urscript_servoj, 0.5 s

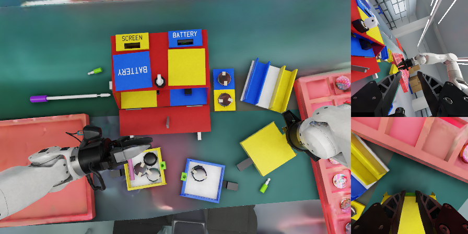R joints 36 -58 -87 -111 -151 -1 -23, 317 -285 60, 0 0 -100, -84 -54 0, 24. L joints -5 -21 63 -106 -125 -4 -63, 294 105 203, 25 -97 6, -35 -3 94, 38. Camera 301 -1 868, 9 5 -99, 0 -100 -5
servoj([0.6320, -1.0153, -1.5236, -1.9319, -2.6317, -0.0208, -0.4047]) # right
rq_move(181) # right
servoj([-0.0790, -0.3680, 1.0987, -1.8471, -2.1849, -0.0726, -1.1002]) # left
rq_move(137) # left

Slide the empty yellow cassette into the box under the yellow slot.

rq_move(228) # right
servoj([-0.0434, -0.3511, 1.1545, -1.9921, -2.4941, 0.1798, -1.1134]) # left
rq_move(134) # left
